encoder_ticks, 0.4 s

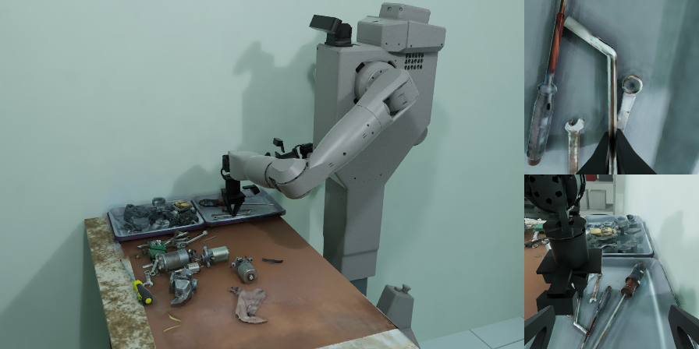R joints 59 13 -8 139 3 -1 16, 280 -242 162, 98 2 -21, 2 -100 0, 89. L joints 56 11 -92 -87 -35 -7 80, 427 -170 20, 0 0 -100, -5 100 0, 5. Camera 976 1631 868, -33 -88 -34, -94 35 0
2721,2191,1953,3629,2079,2037,2230,89,2688,2172,996,1063,1651,1967,2958,5

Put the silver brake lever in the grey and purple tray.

2721,2191,1953,3630,2079,2037,2230,89,2709,2183,1016,1035,1676,1970,2992,28
